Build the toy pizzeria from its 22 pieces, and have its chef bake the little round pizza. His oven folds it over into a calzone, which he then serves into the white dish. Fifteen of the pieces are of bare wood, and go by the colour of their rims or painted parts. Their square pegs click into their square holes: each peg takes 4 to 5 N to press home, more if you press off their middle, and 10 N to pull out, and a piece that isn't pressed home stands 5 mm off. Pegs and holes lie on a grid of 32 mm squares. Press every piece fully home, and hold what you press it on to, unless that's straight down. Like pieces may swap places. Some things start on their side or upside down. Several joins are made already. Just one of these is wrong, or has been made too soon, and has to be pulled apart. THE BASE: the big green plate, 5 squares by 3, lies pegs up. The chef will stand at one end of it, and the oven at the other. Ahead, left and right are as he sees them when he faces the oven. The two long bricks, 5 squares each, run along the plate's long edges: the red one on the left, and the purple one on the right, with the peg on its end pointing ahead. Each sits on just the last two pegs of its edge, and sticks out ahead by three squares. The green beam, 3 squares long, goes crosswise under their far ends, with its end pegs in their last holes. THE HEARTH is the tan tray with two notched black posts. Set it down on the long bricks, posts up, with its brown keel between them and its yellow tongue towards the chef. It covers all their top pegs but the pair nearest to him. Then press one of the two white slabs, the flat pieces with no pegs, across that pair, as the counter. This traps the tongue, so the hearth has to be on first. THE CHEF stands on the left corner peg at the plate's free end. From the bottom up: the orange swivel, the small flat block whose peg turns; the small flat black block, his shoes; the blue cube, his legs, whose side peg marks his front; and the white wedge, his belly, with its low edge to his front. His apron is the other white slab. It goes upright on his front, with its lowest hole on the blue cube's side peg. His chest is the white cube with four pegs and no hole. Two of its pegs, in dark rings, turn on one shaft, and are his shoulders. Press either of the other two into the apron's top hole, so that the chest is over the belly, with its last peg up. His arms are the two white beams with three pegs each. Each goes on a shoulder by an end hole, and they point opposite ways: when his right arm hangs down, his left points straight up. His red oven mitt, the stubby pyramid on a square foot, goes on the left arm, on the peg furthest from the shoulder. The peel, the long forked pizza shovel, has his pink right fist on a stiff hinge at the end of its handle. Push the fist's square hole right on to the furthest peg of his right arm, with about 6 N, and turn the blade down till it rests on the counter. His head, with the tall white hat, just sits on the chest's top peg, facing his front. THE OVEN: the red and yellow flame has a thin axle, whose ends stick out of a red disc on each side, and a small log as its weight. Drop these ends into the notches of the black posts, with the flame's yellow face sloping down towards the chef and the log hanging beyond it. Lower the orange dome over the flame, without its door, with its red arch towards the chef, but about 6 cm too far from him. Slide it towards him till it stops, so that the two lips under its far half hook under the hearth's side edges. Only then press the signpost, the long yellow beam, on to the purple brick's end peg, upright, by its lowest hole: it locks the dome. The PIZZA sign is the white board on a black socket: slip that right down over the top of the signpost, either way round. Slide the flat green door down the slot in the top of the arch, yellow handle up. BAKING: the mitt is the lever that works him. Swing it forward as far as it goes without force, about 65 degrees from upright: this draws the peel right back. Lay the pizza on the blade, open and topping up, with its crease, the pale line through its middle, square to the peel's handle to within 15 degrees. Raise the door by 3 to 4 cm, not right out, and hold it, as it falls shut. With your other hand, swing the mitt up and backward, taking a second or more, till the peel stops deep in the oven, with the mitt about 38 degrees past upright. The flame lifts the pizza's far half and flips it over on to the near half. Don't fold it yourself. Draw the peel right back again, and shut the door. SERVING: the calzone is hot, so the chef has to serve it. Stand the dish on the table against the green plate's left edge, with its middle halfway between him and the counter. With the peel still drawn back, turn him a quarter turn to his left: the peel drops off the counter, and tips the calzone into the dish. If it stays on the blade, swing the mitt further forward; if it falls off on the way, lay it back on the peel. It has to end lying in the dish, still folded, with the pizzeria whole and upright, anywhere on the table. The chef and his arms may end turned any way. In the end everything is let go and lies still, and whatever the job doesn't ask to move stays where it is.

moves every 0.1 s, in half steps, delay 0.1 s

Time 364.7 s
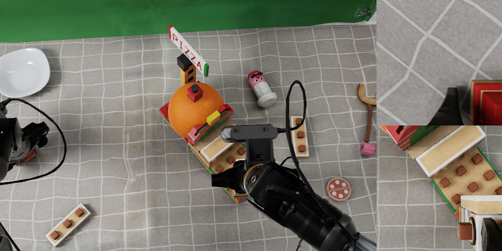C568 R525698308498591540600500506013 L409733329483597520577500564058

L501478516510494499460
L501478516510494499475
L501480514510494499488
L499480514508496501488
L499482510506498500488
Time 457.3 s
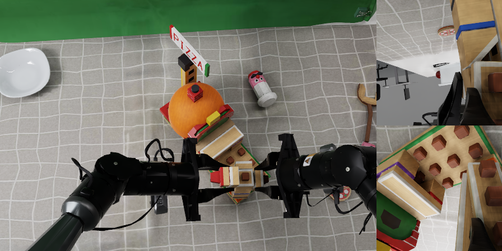C568 R532705306452587514501517401031 L517699304588547511497483598031

R508502503 L500502504
R504502502 L500500504
R500502502 L500500504
L498502504
L500502504
L500502504
L500502504
L500502504
L498500504
L500500504
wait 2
R500502500500500500514
R500502500500500500513
R500502500500498500509
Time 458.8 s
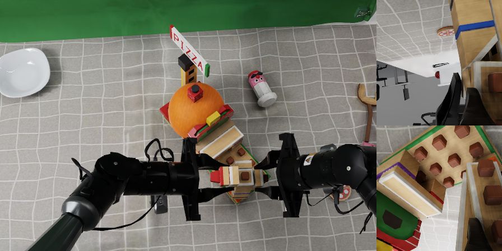C568 R531704306451586514500516401043 L517700304587547511497483598031

R502504498
R504504498
R504504498
R514488497
R523472494
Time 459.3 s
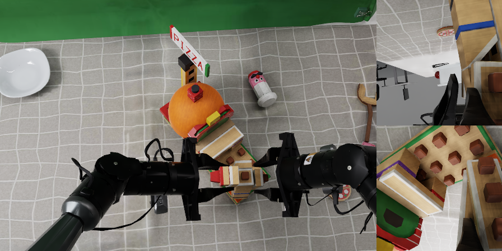C568 R532704306450586514499516401043 L517700304587547511496483598031

R540466497500500496500
R556468502
R573490511499504492500 L500500502496502500490
R583508516497506490500 L500500502492502499490
R583518518497506490500 L500500498490504499490
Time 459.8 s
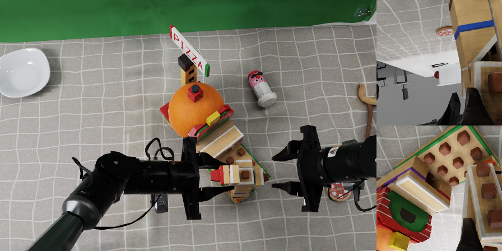C568 R542698308451586516493514401043 L518700305588547511496484599031

R585522518495504492500 L498500496486506499490
R587526518493504491500 L498500498484506499490
R583528518493504491500 L498500498482506501490
R581530518492504493500 L498500498484506501490
R583532520492504493500 L498500496486504501490
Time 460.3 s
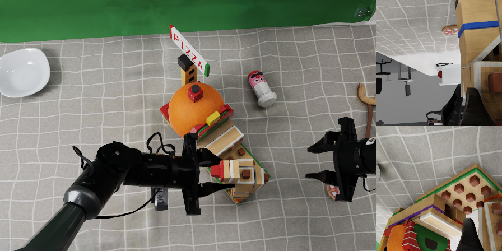C568 R559701313454587517486512402043 L518699305588548504499495600031

R581534520492504495500 L498500496488504499490
R581536522492504495509 L498500496492504499490
R580536524492504497509 L498500496
R574536524492504497505 L500500496
R574540524492504499500 L500500496
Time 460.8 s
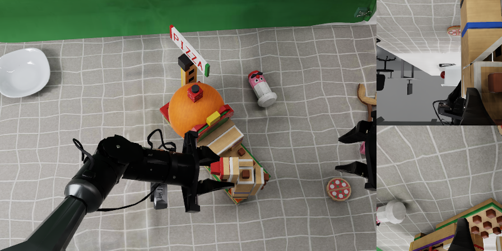C568 R575707319455588517478508403052 L518699306588548501500499600031

R572542525492504499500 L498500496
R570542525492504499500 L498500496
R568544523494504500500 L498500496
R571546521494504502500 L500500496
R569546517494502502500 L498500496
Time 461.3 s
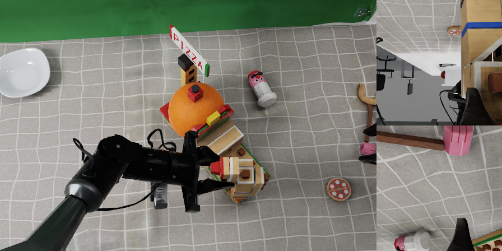C568 R590714326456588517471504404052 L518699306588548500500499600031

R543532509 L500500496
R536530503496500500500 L500500496
R532530502496500500500 L500500496
R534530502 L500500496
R532528502496500502500 L500500496
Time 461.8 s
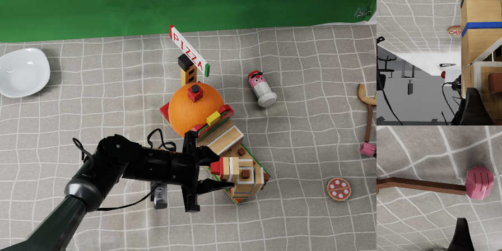C568 R599719328455588518468503405052 L518700306588548500500499600031

R526524500
R518520497
R506520494
R498522496
R496526498
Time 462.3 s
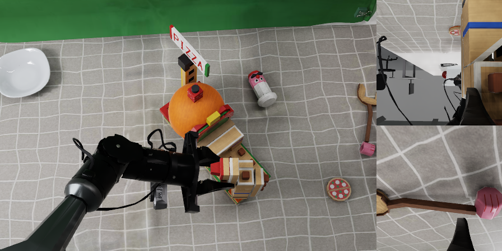C568 R603722329454587518466502406052 L518700305588548500501500600031

R496530498
R494530498
R494526496
R494522494
R496518494
